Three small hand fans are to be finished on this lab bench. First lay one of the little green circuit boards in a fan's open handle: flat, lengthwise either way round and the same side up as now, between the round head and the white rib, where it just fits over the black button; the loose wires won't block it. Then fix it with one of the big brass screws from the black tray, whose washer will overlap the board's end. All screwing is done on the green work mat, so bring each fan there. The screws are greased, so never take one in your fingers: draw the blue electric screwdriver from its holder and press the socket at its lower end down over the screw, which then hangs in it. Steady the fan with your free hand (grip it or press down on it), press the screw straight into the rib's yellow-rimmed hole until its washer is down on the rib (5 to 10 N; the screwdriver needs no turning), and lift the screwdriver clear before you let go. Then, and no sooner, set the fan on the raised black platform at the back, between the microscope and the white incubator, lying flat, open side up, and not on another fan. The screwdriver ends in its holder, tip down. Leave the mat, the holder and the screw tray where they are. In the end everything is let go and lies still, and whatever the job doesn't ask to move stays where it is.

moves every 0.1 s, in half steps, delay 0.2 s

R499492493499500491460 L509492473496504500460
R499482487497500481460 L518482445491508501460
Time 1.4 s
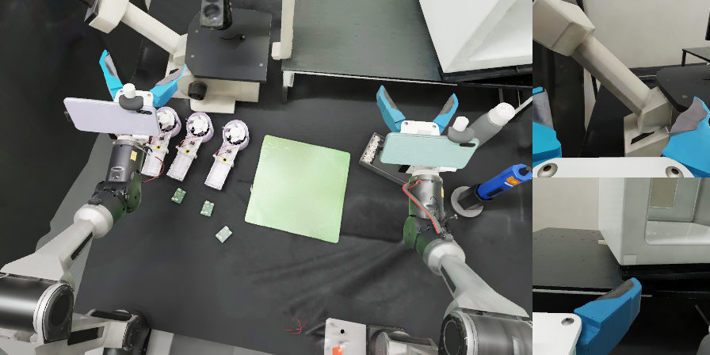C571 R580678362515503599599493485127 L440675379508501600599507492127

R499482487496500483460 L518480449494508500460
R500486483494498478473 L532494448487512501460
R500492483492498473486 L543512442480516503467
R500494483492498473500 L544520444479516504485
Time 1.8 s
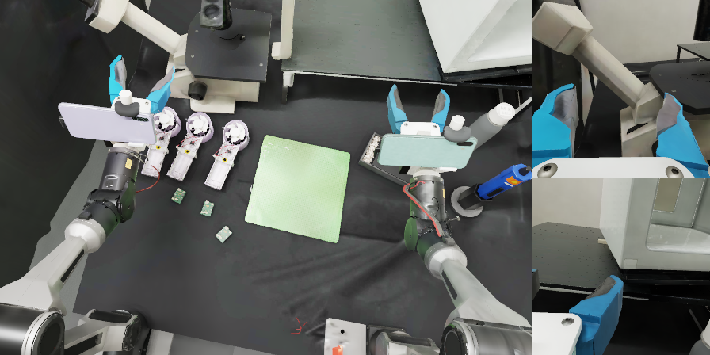C571 R579677361515504599598484486070 L441674372511506599599507489061

R501498481489498468500 L544526440475514507500
R498498478488496465500 L544530434471514508500
R499498482490496470500 L538524442475512507500
R497498481489496470500 L533526440474512507500
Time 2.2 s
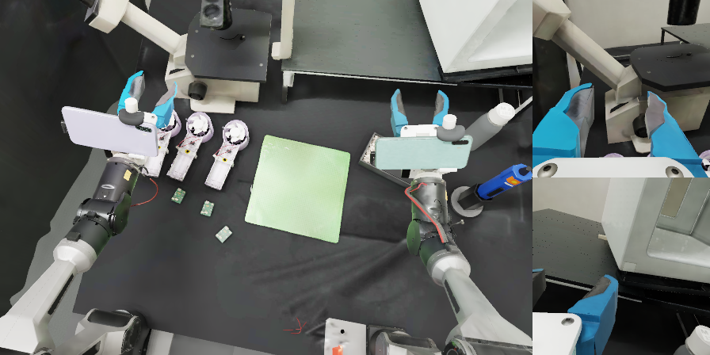C571 R580677358514508599594468489067 L448679361519521596598508479046

R497498480487496467500 L532524437474514507500
R497496481490496470500 L526514446478512506500
R499496482491494468500 L529518445478514506500
R499494482489494468500 L533522440475516507500
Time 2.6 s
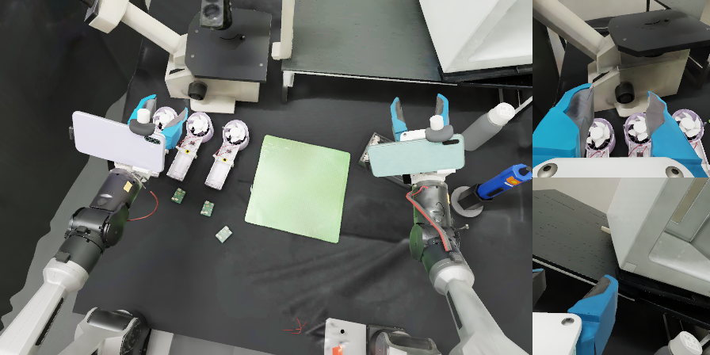C571 R580678355514512598587452494067 L452685351524538590596507472046

R499496482490494470500 L531518444478516506500
R501496481491494468500 L537520440476518506500
R499492480491494468500 L541520435475520507500
R501490481491494468500 L543520435477522508500
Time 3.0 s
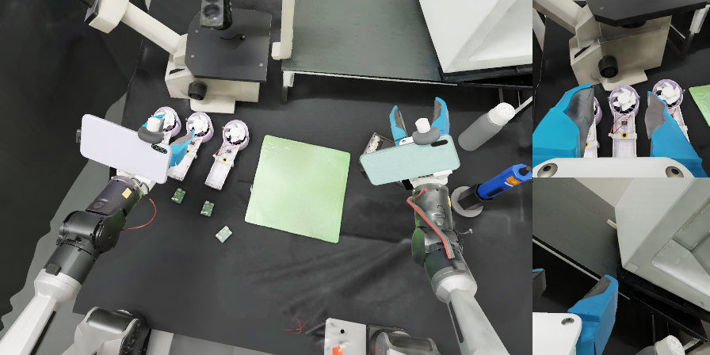C571 R580679352512517598579439500067 L456691342528552581593507464046

R501494481489494468500 L542520433477522508500
R501494481491494468500 L544522429477522510500
R499490482491492468500 L545520430477522508500
R501486481494492467500 L542522428477520510500
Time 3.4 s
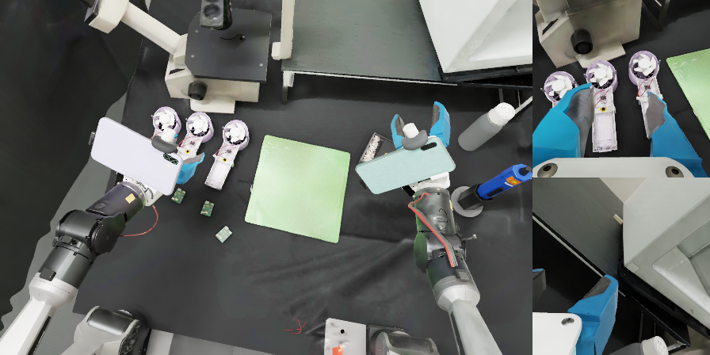C571 R580680349512521597568427508067 L463696330534564568588505452046

R502488479492492467500 L537524429478520513500
R501486481492492467500 L535524430478518513500
R502490479490492466500 L533530429476518516500
R505490478492492467500 L532534427475518518500
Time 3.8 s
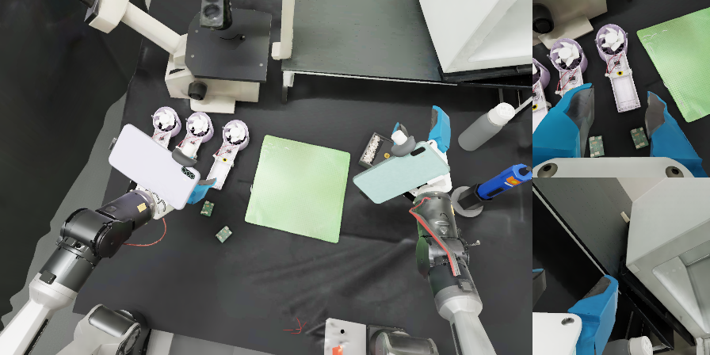C571 R581680345512525596555418515067 L469700319537575555581503442046

R506486481493492469500 L528532431476516516500
R506486481493492469500 L526534431477514519500
R507488477491492468500 L527534429477514521500
R506488479491492468500 L522532434479514520500
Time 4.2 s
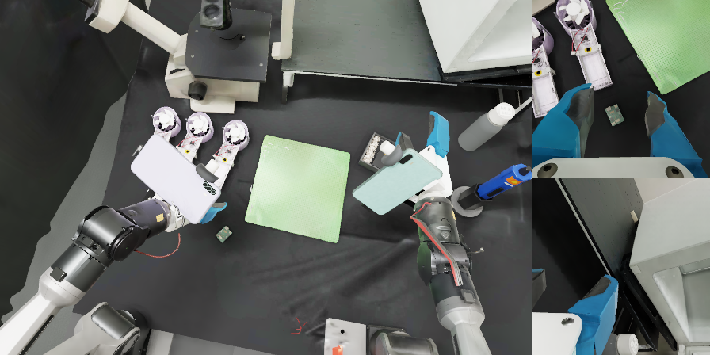C571 R581681342511529595541412522067 L475705307535584541575501434046

R508486480493492469500 L510546444480508518500
R508484480494490467500 L499562450482504519500
R508484480494490467500 L493574452484502519500
R509484484495492474500 L491558464488502514500
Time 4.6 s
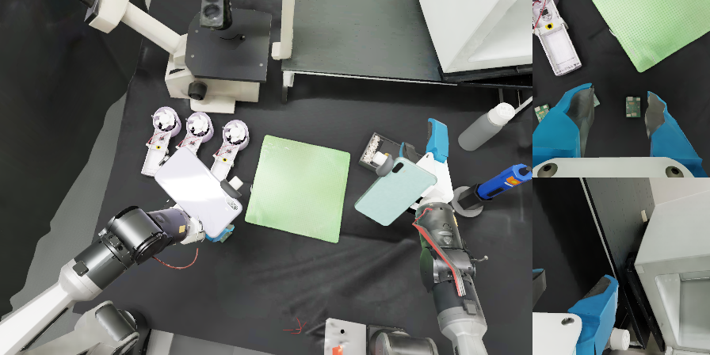C571 R582681338511533594526408530067 L478711298529591530571501429046

R513488479492492471500 L491532479493500508500
R515488474491490464500 L498510495
R519488469487488456500
R523490468486486454500
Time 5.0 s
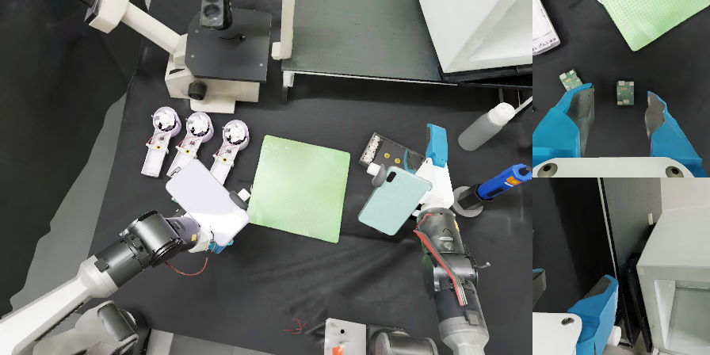C571 R582682334512537592511407536067 L477718293523594524570501429046

R528492468485486453500
R531492467484486455500
R532490468483486457500
R532490470483486457500
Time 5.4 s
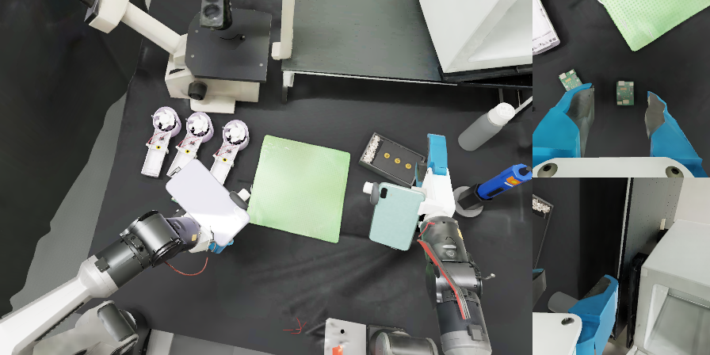C571 R586683329514543589485412545067 L477718293523594524571501429046

R535492471483486457500
R539492473481488456500
R544492472480488458500
R548492472480488459500
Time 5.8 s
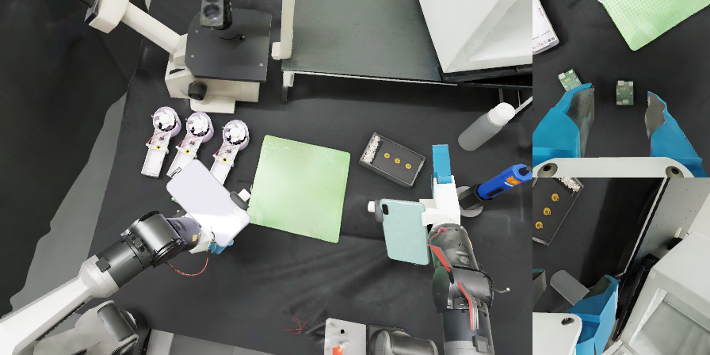C571 R591684324517550585462424552067 L477718293523594524570501429046

R554492474479488457500
R553494476478488459500
R555494475475488460500
R560496475474488457500
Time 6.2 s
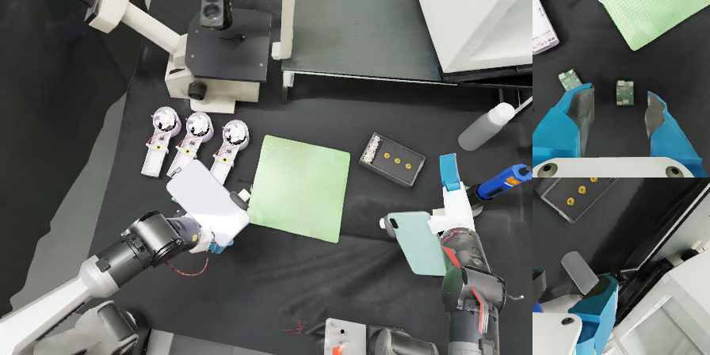C571 R599685319523556580445440558067 L477718293523594524570501429046

R562500475472488458500
R564504476471488460500
R545500484479490472500
R541498484479490477500
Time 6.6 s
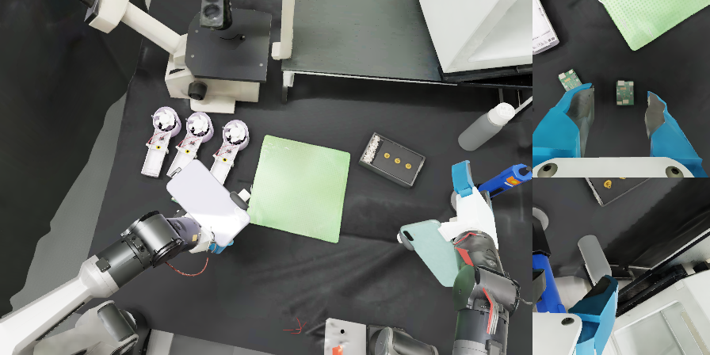C571 R608685315531561573430462561067 L477718293523594524570501429046

R538498485480490479500
R538496485482492480500
R527496492489494485500
R522498494488492487500
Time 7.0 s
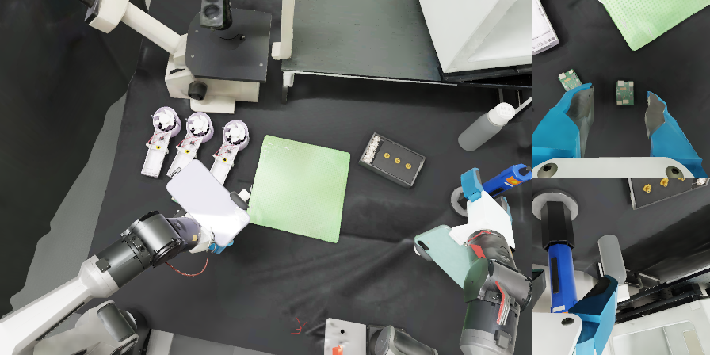C571 R614687312534566567423478560067 L477718293523594524570501429046

R523498492486492486500
R523496490484490485500
R523496492486492486500
R523496492486490486500
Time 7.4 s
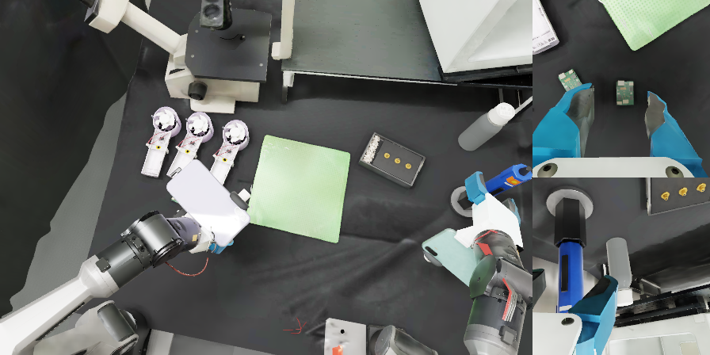C571 R616687311535568564420487558067 L477718293523594524570501429046

R523498492486490486500
R520496493490492487500
R512494496494496493500
R509494499
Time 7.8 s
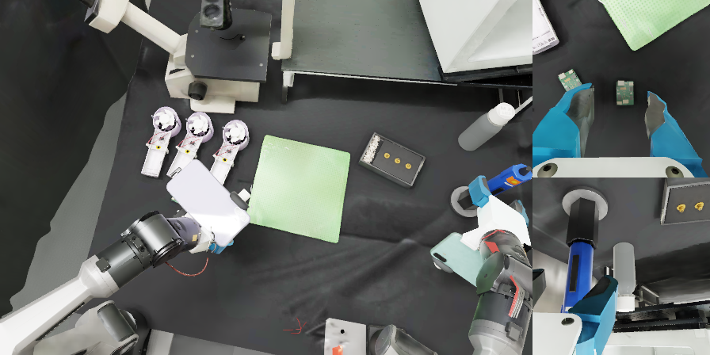C571 R619688310536570561416496554067 L477718293523594524570501429046

R507494499
R506492500
R506492500
R506494500
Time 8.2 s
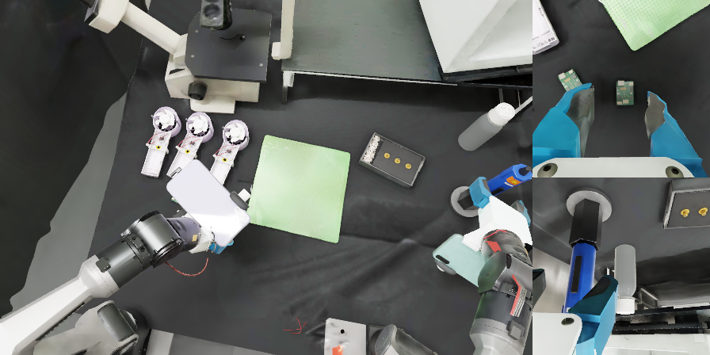C571 R619688310536571561416498554067 L477718293523594524570501429046

R504496500
hold
hold
hold
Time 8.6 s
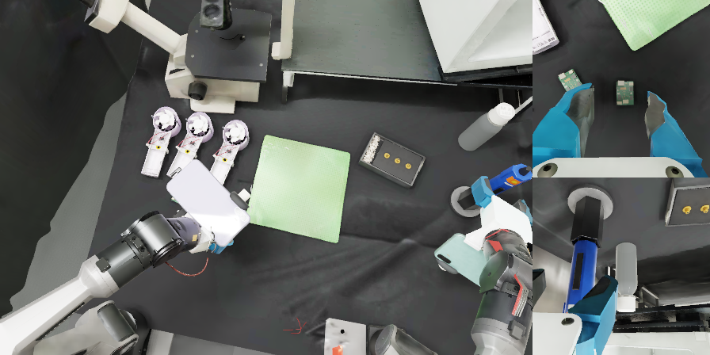C571 R620687310537571561416498554067 L477718293523594524570501429046

R506520507497500501500 L497510497499500502500
R510538513495500502500 L494520493
R511544515495500502500 L493526491499502504500
R508530512 L494518493
R509520515 L500512500
R511514520505500498500 L503508503
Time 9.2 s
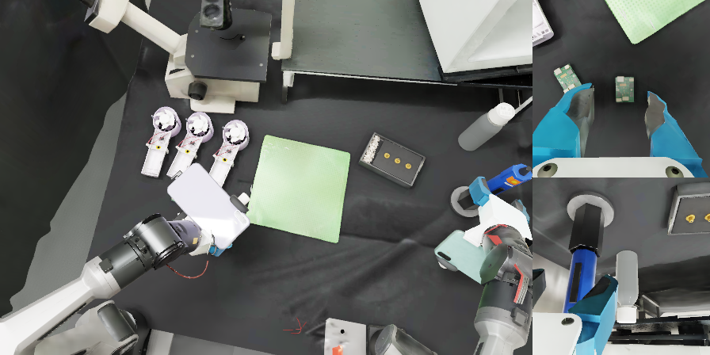C571 R621693311536573558416499554067 L476722291521595523570502429046

R513512522505500498500 L505510504501500498500
R513508520505500498500 L503508503
R510508517 L504508501
R509508516505500498500 L503506503501500498500
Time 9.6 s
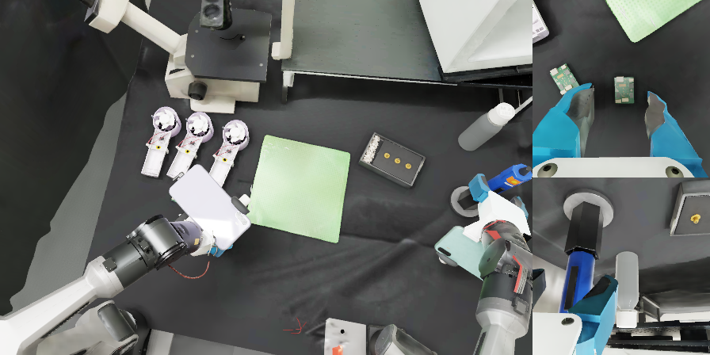C571 R623695314536573558415499553067 L476723292522595523570502428046

R510506519505500498500 L503506503
R509504516505500498500 L502508501
R504504510 L500508500
R502502505 L498508499
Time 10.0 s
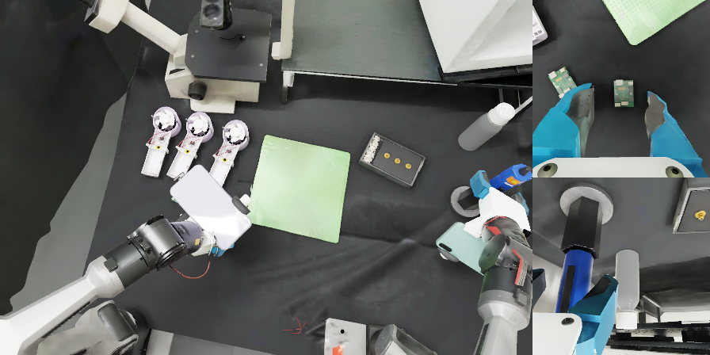C571 R625696316537572559415499553067 L477724292523594524570502428046

R500502504 L497508497
L497508497
L497508497
L497508497
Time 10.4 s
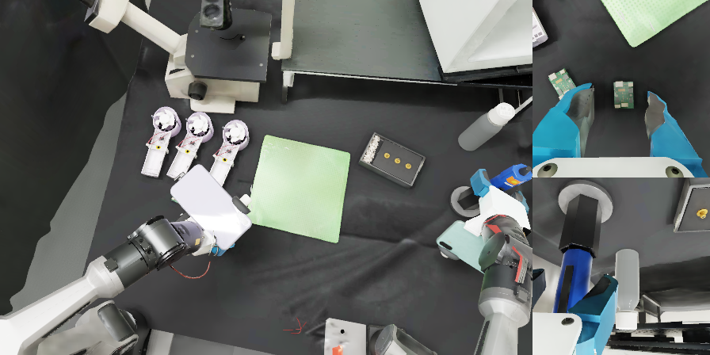C571 R625696317537571560415499553067 L477724293523594524570502428046

L497508497
L497508497
L497508497
L497508497
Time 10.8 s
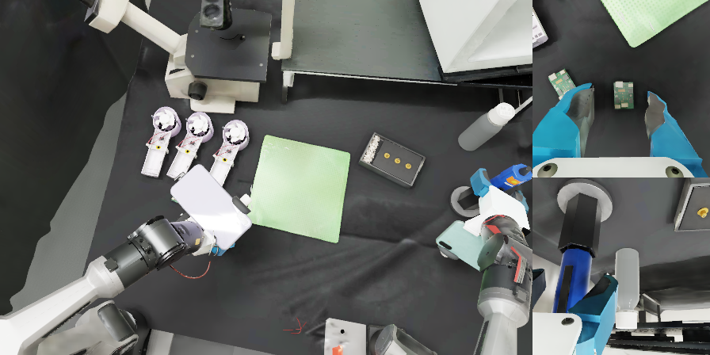C571 R625696317537571560415499553067 L477724293523594524570502428046

L497508497
L497508497
L497508497
R500500500500500500460 L495508496500498500460
R500500500500500500460 L497508497500498500460
R500500500500500500460 L497508492497498501469
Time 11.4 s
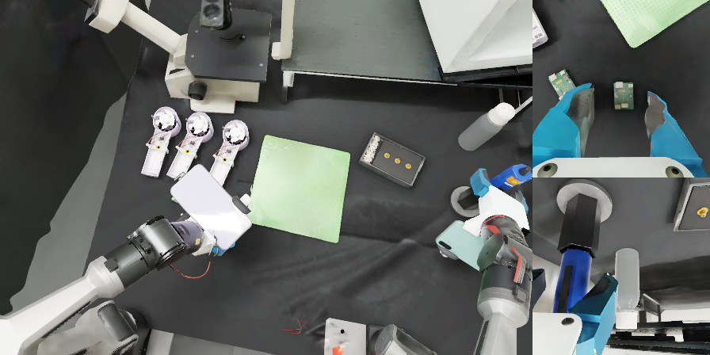C571 R625696317537571560415499553051 L477724294523594526569503428031

R500500500500500500468 L497506490496498500482
R500500500500500500469 L497504490497500501482
R500500500500500500469 L497504490497500501482
R500500500500500500469 L497504492
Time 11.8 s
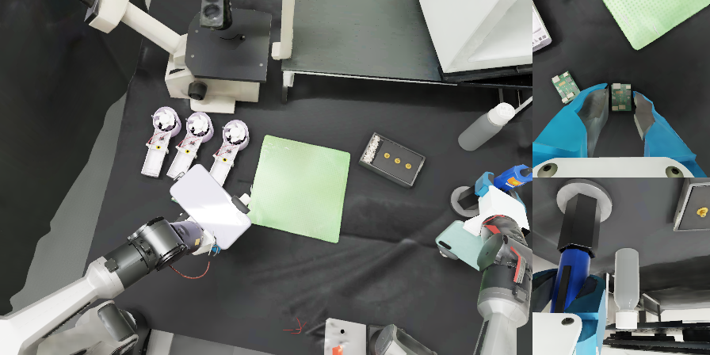C571 R625696317537571560415499553032 L477724294523594526570503428018

R502470505503500497490 L504478501499498497490
R507442509506500496490 L510452513501498496490
R507424509506500496490 L518430525505496493490
R507408509507500494490 L524408542511496489490
R506394511509500493490 L514424568509488493490
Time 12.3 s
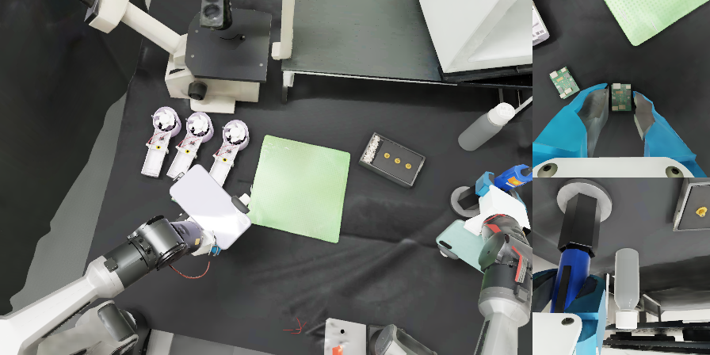C571 R625694317537572559416499554032 L477722292522595524571501429018

R506384511511500494490 L492448583504478500490
R508386512511500494490 L480468582500476504490
R492404514509494495490 L483472590501476503490
R474422517506490496490 L490470600504476500490
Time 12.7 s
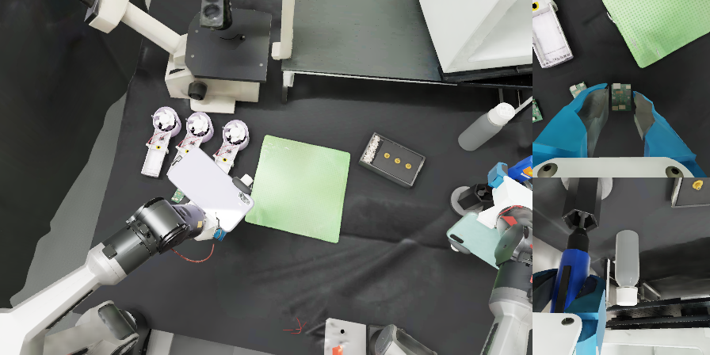C571 R626682319538570561416499554032 L478716301520595525577501436018

R459432520503488497490 L496466611508474497490
R465442516503490497490 L499468588510482496490
R469458513503490497490 L496466589512482496490
R471472514503490497490 L495466599512480498490
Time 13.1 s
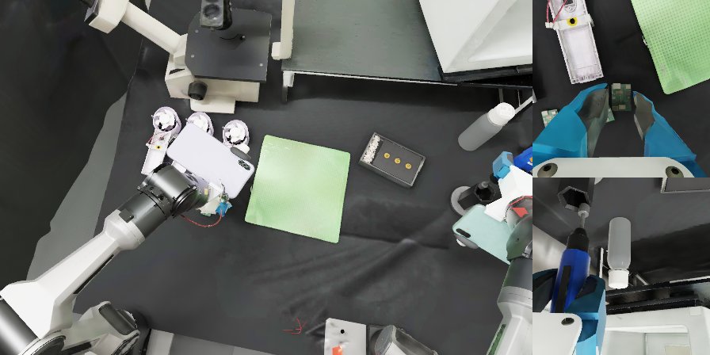C571 R621675321534571562413498549032 L477716313516596525585500447018

R464480516503488497490 L497464613512478496490
R471478514503490497490 L493464597512482498490
R469482513503490497490 L494470595511484500490
R464488514503490499490 L496476600511484500490
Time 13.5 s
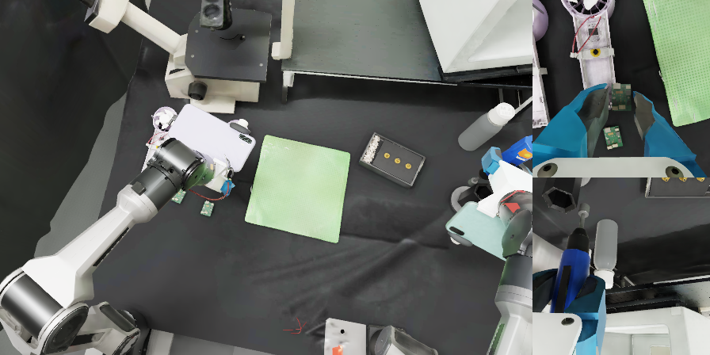C571 R616676324530572563410498544032 L478716324514595527590499456018

R460494514501488498490 L502480608511484500490
R446502521501486498490 L499476584511490500490
R437512528503482499490 L492472557513494501490
R433516533503482499490 L487468538512498503490
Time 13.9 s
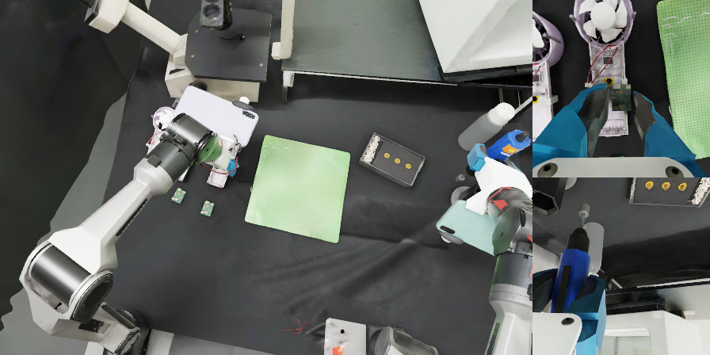C571 R609678326525573563408499538032 L480718335512595527593499463018

R451504530505486498490 L487468533510498502490
R458500535507486499490 L487468532510500502490
R462500536508488497490 L488468530511500500490
R459502537508486497490 L492472525511500500490
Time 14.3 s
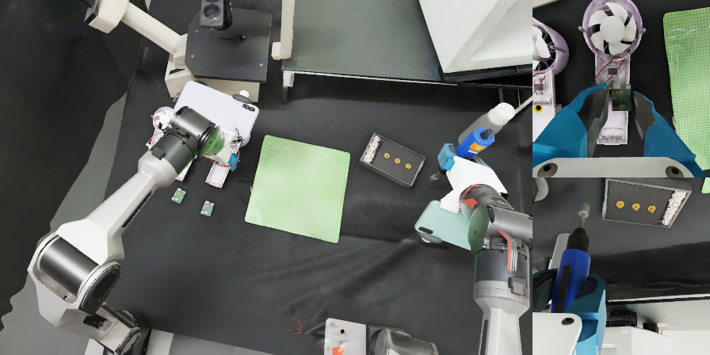C571 R598683329518575564405498530032 L479717337511595528593500464018

R462498534508488497490 L495478517507500499490
R470494531507490499490 L499482513505500498490
R481488525507494499490 L501486507
R490490524510496497490 L504492501
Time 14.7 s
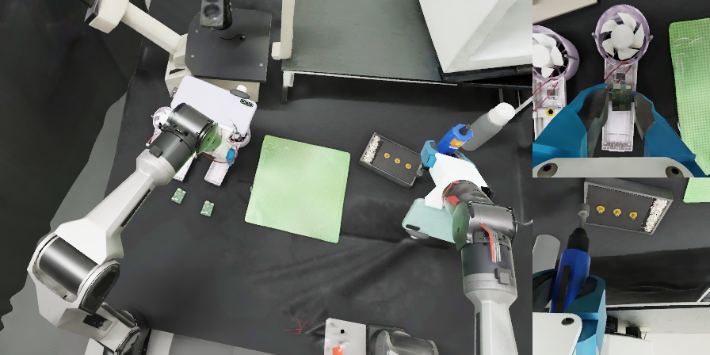C571 R591687333514575565403498523032 L478715340510595531594501465018

R495492522512498498490
R497492523512498496490
R497492523512498496490
R499490523512498496490
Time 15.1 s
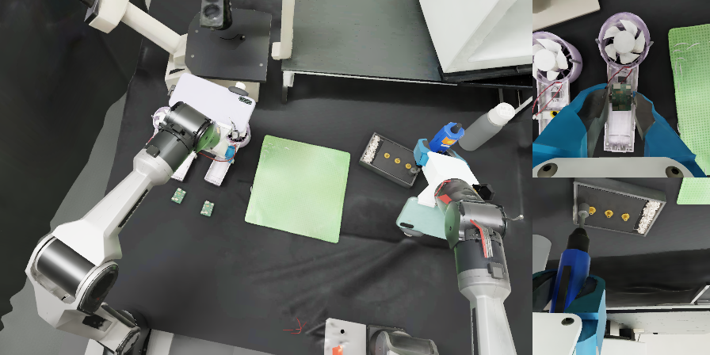C571 R590690335513574566402498522032 L478714340511594532594501465018

R499488523512498498490
R499484519510500497490
R500480515510500497490
R501478513509500499490
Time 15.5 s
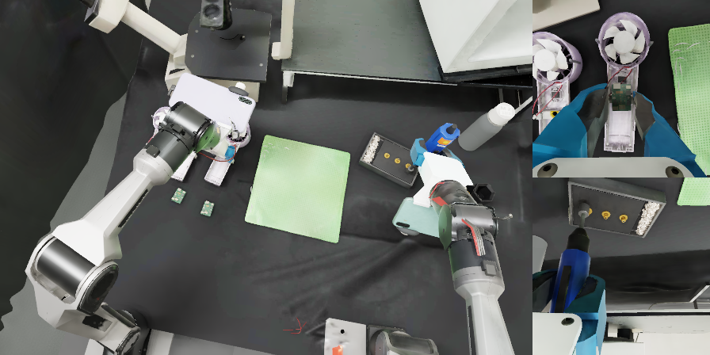C571 R589692336514573567402499521032 L478714340511594532594501465018

R501476513507498499490
R501476513507498499490
R501476513507498499490
R502476512507500499490
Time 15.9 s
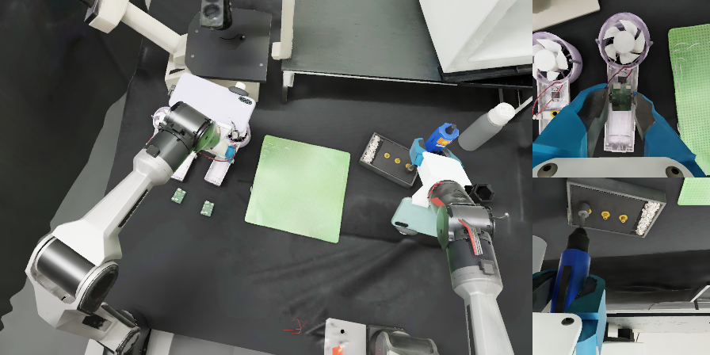C571 R589692337514572568402499521032 L478714340511594532594501465018

R503478510507500499490
R501482507
R502488505
R502490501
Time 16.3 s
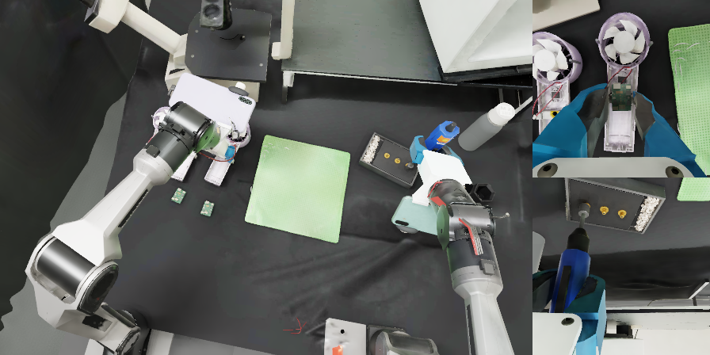C571 R589691338514571569402498521032 L478714340511594532594501465018

R502494501
R503496499
hold
hold
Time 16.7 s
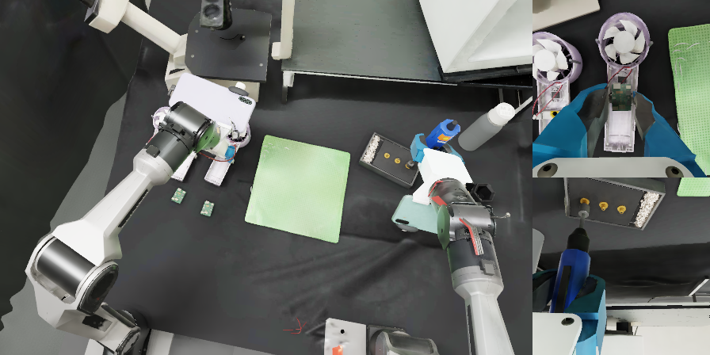C571 R589690338514570570402498521032 L478714340511594532594501465018

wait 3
R502504501 L501506507
R504506501 L502512512499504502490
R504508501 L502514512
R500510500 L504518512
R498516499 L505518515500504500490
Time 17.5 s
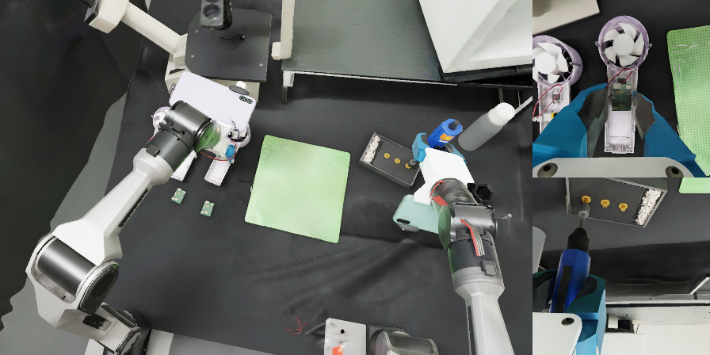C571 R590689338514569571402498522031 L478714341511594532593502463018

R496520499 L507516516
R496524499 L506514517
R496528499 L506512517
R497528497 L503512514
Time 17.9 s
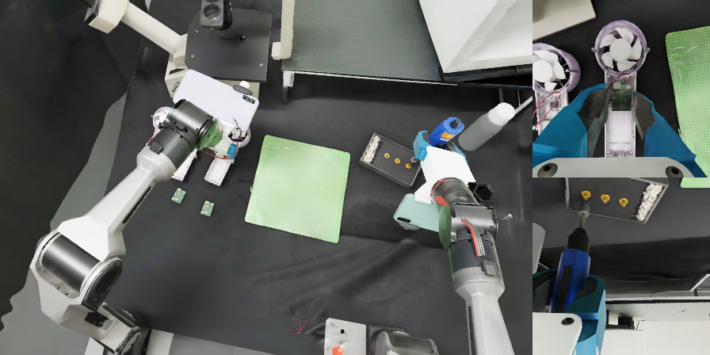C571 R590688339514568572402498521031 L479715343511594532592502461018

R497528497493500501490 L499512508
R496526494493500501490 L496512505
R496524494495500502490 L496512505
R495522496 L497512503
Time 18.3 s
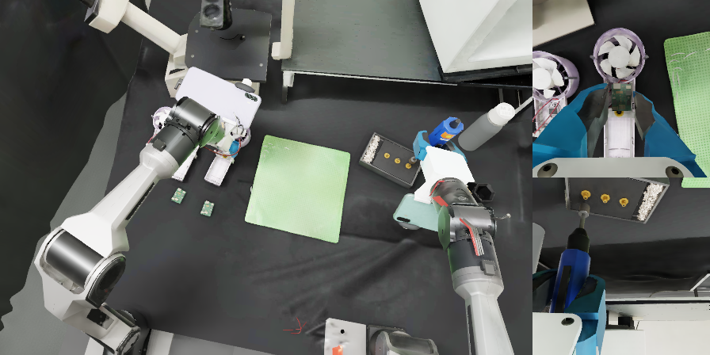C571 R590689339515568572402498521031 L480715344512594533592502461018

R495524496493498501490 L497512503
R495520496 L497510503
R495514496 L497508501
R498510495 L499508502
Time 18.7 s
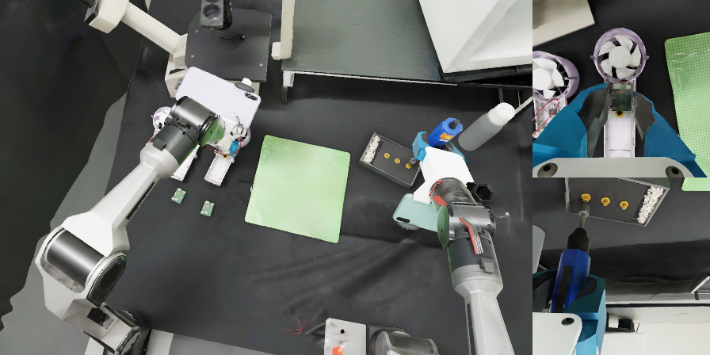C571 R590690339514569571402499521031 L480715344512594533592502461018

R500508496 L500508500
R500506496 L500508500
R501504498 L500508500
L500506500
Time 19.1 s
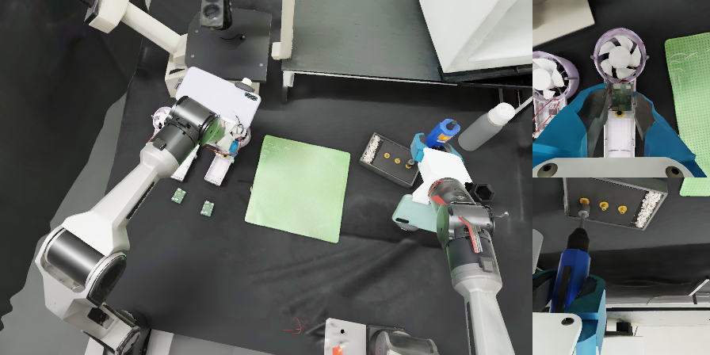C571 R589691339514570570402498520031 L480715344512594532592502461018

L500506500
L502506501
L500506500
L500504500
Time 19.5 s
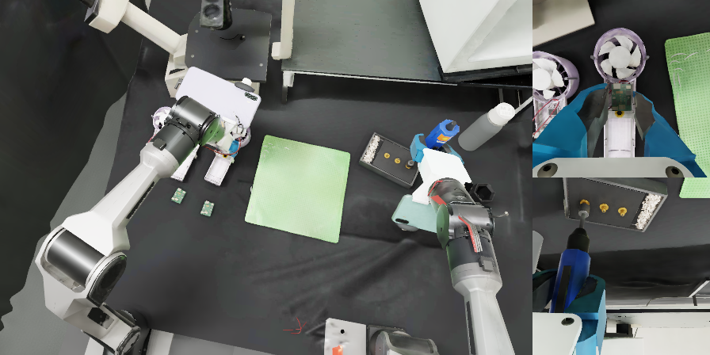C571 R590692339514570570402498521031 L480715344512594532592502461018

L500504500
L500504500
L500504500
L500504500
L502504501
L500504500
R502502501 L498504495
R502506501 L496504490
R502510501498500499490 L494504487
R499514502 L492504482
R499510502 L494504487
R499508502 L495504491
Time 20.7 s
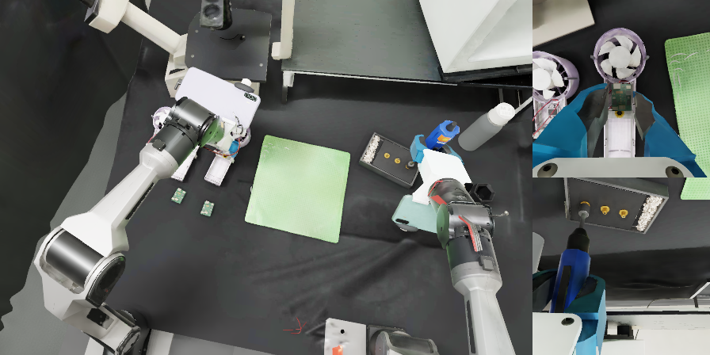C571 R590693339514571569402498521031 L480715344512593533592502461018

R499500502 L496504494
R499496502 L497504497
R499496502 L496504494
R499496502 L496504494
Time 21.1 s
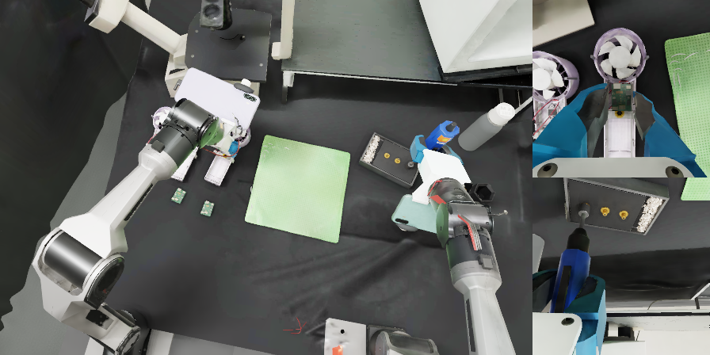C571 R590693339514571569402498522031 L480715344512593533592502461018

R499496502 L498504495
R499496502 L498504495
R499496502 L498504495
R499496502 L495504496
R499496502 L495504496
L497504497
L497504497
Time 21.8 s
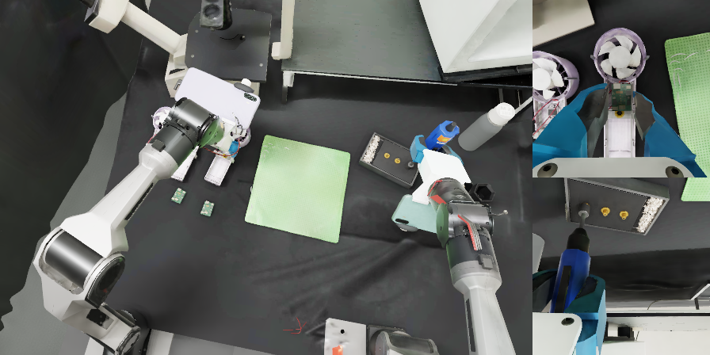C571 R590693339514571569402499521031 L480715344512594533592502461018

L497504497
L497504497
L497502497
L497502497
L497502497
L497502497
L499502497
L497502497
R499494502504500501490 L497502497
R499488502 L499502497
R500482500506502500490 L499502497
R501476498509502499490 L499502497
